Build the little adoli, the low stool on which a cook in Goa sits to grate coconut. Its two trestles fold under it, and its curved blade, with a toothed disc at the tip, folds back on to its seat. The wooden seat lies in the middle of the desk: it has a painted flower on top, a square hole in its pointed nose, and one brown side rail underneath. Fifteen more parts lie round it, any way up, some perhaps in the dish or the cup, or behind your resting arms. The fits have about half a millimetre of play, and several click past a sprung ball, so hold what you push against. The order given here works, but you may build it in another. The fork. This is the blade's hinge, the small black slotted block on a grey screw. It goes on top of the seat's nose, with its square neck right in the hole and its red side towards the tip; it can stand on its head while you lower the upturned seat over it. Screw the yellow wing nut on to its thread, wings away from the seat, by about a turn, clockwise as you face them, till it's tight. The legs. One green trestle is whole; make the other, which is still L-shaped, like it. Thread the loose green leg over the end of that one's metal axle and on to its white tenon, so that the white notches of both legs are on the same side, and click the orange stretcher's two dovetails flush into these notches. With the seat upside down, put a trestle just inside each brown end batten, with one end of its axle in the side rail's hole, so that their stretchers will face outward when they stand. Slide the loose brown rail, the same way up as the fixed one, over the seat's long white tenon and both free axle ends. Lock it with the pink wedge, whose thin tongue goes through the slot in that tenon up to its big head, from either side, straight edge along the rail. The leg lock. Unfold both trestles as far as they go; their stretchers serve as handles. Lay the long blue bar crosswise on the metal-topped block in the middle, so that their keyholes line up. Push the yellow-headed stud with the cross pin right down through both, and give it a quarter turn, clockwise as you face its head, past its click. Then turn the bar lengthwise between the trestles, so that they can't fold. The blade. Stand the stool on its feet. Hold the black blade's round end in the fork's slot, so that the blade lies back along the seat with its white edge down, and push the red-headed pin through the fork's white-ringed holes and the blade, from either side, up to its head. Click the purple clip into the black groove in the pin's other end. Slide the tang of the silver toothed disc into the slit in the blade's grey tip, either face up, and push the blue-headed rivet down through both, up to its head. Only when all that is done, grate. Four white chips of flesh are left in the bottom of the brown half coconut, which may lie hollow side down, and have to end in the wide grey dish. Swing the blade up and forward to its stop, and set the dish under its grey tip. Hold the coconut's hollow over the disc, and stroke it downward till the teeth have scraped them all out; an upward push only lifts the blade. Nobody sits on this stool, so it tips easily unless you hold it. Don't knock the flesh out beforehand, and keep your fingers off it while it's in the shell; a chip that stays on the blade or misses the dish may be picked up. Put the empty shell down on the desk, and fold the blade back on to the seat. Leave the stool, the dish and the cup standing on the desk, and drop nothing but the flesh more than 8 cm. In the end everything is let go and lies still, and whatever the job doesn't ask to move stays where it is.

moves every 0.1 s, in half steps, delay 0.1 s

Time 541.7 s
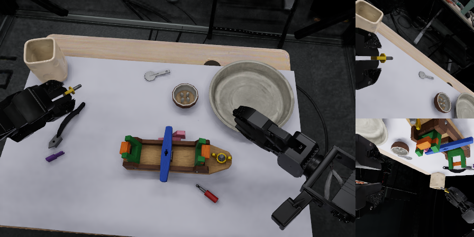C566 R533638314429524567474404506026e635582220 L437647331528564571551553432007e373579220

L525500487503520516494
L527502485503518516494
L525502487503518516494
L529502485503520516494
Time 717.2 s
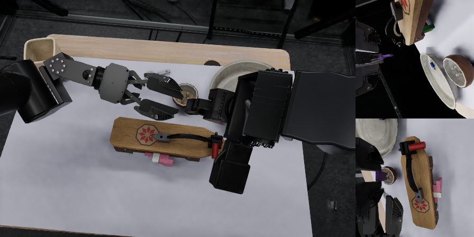C566 R515640316474589538406467512019e607555261 L502641321594525479531455584022e408587276

R519496485479494483490 L482512491523502519500
R512494495485496487490 L484506493519502515500
R514494497485498487490 L484504493519502515500
R521498485479496483490 L480510491523502519500
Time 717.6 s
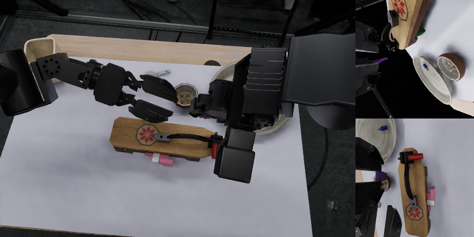C566 R518639313482595525403479513019e604552263 L499643320591538482537447576022e405580274

R514494495487496487490 L484504495517502515500
R514494495485496487490 L484504493517502515485
R519498485477496483490e475506519 L480510491523502519485
R514498493485498489490e481510515 L484506493517502515489
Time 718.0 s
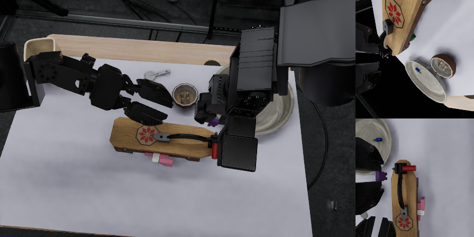C566 R523638309495600508401494511019e599551266 L495645318584554489546441566010e400572270

R508508494488498493490 L486504493519502517500
R510516491488498491490 L480512491525502521500e468476464
R506528496492498494490 L481506489527502521500e466480462
R502532500 L484502491523502517500
